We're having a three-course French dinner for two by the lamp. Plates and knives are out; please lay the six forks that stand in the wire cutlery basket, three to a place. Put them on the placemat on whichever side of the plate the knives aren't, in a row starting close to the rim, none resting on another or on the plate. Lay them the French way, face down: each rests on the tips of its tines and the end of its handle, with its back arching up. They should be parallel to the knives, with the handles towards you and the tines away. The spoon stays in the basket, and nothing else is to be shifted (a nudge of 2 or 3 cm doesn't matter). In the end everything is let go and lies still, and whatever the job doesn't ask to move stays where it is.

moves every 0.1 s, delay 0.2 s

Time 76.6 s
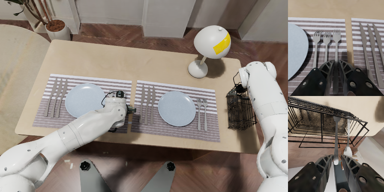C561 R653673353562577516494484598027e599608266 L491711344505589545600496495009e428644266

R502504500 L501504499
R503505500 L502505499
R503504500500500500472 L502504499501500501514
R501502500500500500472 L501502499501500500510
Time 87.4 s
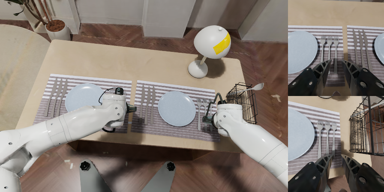C561 R605693325530590531595473487027e618609238 L491694339505589545600497494028e421629271

hold
hold
hold
hold
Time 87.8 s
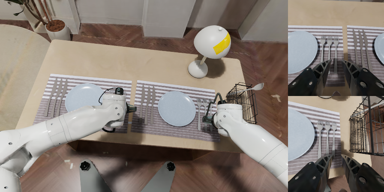C561 R605693325530590531595473487027e618609238 L491694339505589545600497494028e421629271

hold
hold
hold
hold
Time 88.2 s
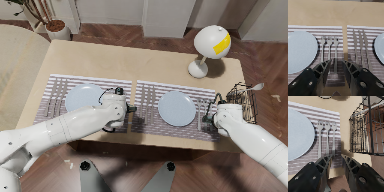C561 R605693325530590531595473487027e618609238 L491694339505589545600497494028e421629271

done
